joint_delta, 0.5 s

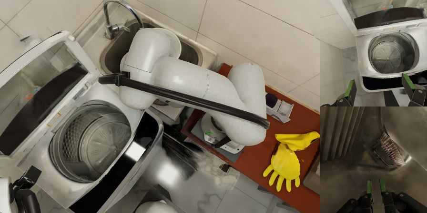R joints 31 62 -29 -145 -12 196 -5, 323 -372 -66, -4 -40 -92, 55 -77 31, 18. L joints 5 -64 6 -161 2 127 11, 349 310 521, 50 2 -87, -1 -100 -3, 87. Camera 98 56 1052, 17 -23 -96, -80 -60 0

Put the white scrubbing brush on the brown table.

R540656462594454554370499 L500500500500500500500501
